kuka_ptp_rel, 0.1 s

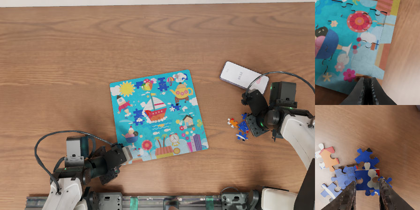R joints -8 84 37 -28 -4 -35, 263 -279 45, 26 2 -97, 43 -90 9, 26. L joints 2 55 4 -21 38 61, 138 157 20, 28 -60 -75, -90 -43 1, 0. Camera 27 30 890, 33 1 -95, 0 -100 -2

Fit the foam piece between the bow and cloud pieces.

R: PTP_REL {A1 3.48, A2 -0.22, A3 0.47, A4 -0.76, A5 1.07, A6 3.76}
R: GRIP(22.2)
